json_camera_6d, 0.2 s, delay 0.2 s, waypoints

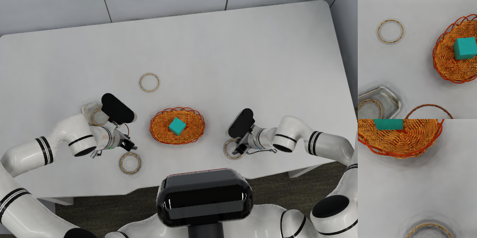R 201 75 1385, -22 9 97, 61 -77 21, 5. L -155 57 1234, 18 5 98, 79 59 -17, 3. Camera 1366, 0 -27 -96
{"right": {"position": [0.201, 0.075, 1.385], "rotation": [-0.765, -0.634, -0.112, 0.606, -0.767, 0.211], "gripper": 0.005}, "left": {"position": [-0.155, 0.057, 1.234], "rotation": [0.592, -0.803, -0.069, 0.786, 0.594, -0.172], "gripper": 0.003}}

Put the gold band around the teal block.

{"right": {"position": [0.173, 0.054, 1.355], "rotation": [-0.764, -0.635, -0.114, 0.606, -0.767, 0.210], "gripper": 0.000}, "left": {"position": [-0.156, 0.056, 1.234], "rotation": [0.581, -0.811, -0.065, 0.795, 0.583, -0.167], "gripper": 0.000}}
